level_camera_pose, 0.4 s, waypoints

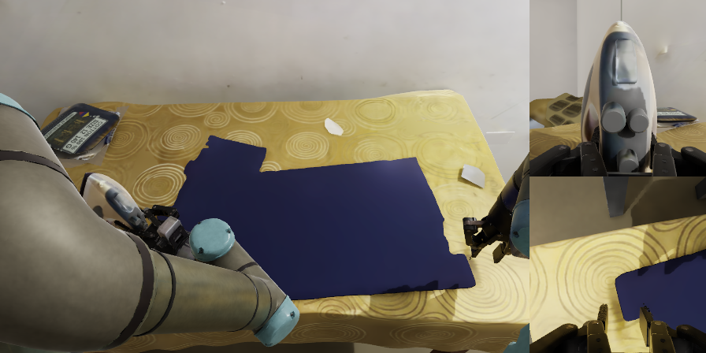R 390 682 341, 0 100 -1, -97 0 26, 36. L -356 668 449, -85 0 53, 53 0 85, 44. Camera 775, -6 77 64, 100 7 0
R598670335500600499403500526036 L411667362415500553553500585044

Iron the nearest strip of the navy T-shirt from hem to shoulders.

R597671335495600505401494510035 L406662365415500553553500585004
